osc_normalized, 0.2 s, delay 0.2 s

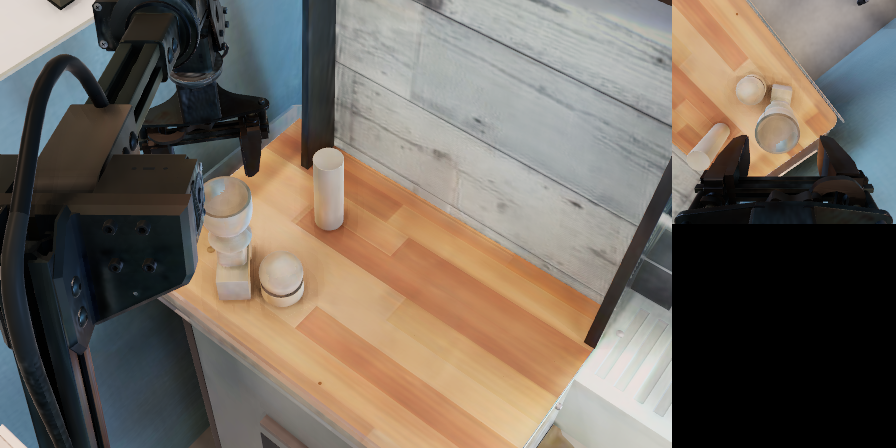R 278 236 168, -1 -1 -100, -78 62 0, 55. Camera 4 -131 659, 47 40 -79, 65 -76 0

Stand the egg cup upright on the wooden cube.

done
